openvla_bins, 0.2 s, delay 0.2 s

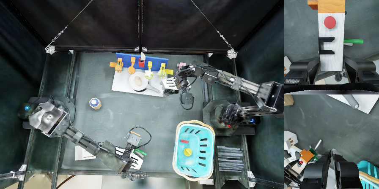R 111 2 871, -41 53 74, 87 -2 50, 0. L -70 291 868, 5 11 99, 91 40 -9, 40. Camera 1043, 1 -30 -95

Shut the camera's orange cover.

128 128 128 128 128 128 0 128 130 127 128 128 128 0
